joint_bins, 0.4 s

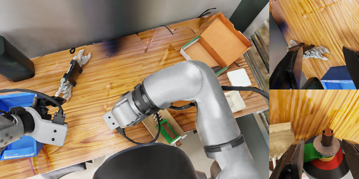R joints -115 -18 106 -11 85 68 -4, 251 -35 46, 30 -16 -94, 92 32 24, 52. L joints -83 104 -78 -16 -16 -25 -48, 258 166 145, 29 -49 -82, -68 50 -53, 55. Camera 87 15 698, 30 -8 -95, -27 -96 0

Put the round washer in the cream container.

128 128 128 128 128 128 128 165 128 128 128 128 128 128 128 179
